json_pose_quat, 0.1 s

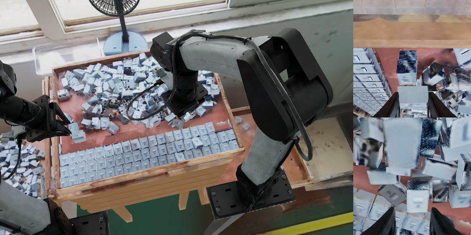R 245 -118 55, -4 -1 -100, 39 -92 -1, 34. L 259 197 70, 1 -46 -89, 100 2 0, 28. Camera -116 -6 737, 45 -11 -88, -22 -97 1
{"right": {"position": [0.245, -0.118, 0.055], "rotation": [0.001, 0.979, 0.202, -0.021], "gripper": 0.034}, "left": {"position": [0.259, 0.197, 0.070], "rotation": [0.169, 0.681, 0.694, -0.163], "gripper": 0.028}}

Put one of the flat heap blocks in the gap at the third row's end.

{"right": {"position": [0.250, -0.119, 0.057], "rotation": [-0.003, 0.980, 0.201, -0.004], "gripper": 0.033}, "left": {"position": [0.254, 0.195, 0.068], "rotation": [0.166, 0.679, 0.693, -0.174], "gripper": 0.018}}
